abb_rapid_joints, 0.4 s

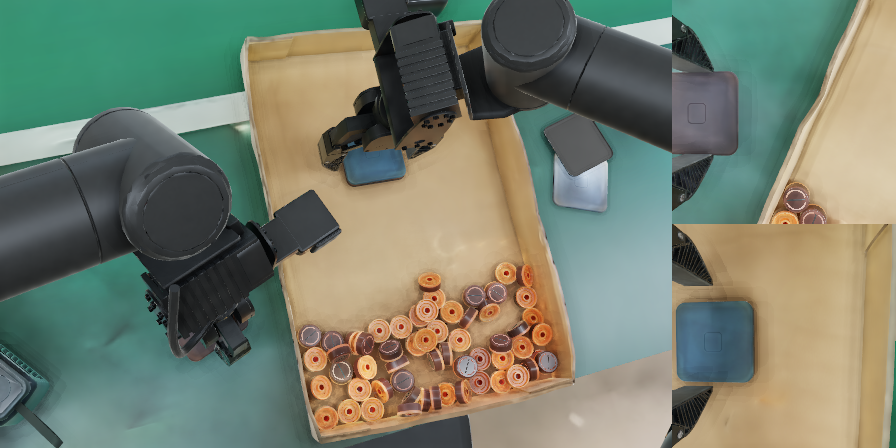R joints -68 -13 92 -65 -143 40 -66, 423 0 22, 0 -2 -100, 17 -99 2, 88. L joints -59 56 -86 -121 108 76 47, 235 201 43, -2 0 -100, -83 -55 2, 74. Camera 146 216 859, 22 -19 -96, -5 -98 18
T_ROB_R: MoveAbsJ [-68.1,-12.6,92.4,-65.1,-143.5,39.7,-66.3], vmax, fine, tool0;
T_ROB_R: g_MoveTo 87.6;
T_ROB_L: MoveAbsJ [-59.3,55.6,-85.9,-121.1,107.6,76.3,46.7], vmax, fine, tool0;
T_ROB_L: g_MoveTo 73.8;

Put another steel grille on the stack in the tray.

T_ROB_R: MoveAbsJ [-74.1,-20.5,88.7,-76.5,-152.2,43.8,-75.2], vmax, fine, tool0;
T_ROB_R: g_MoveTo 87.7;
T_ROB_L: MoveAbsJ [-68.3,56.4,-87.8,-120.7,140.2,63.6,71.1], vmax, fine, tool0;
T_ROB_L: g_MoveTo 61.6;
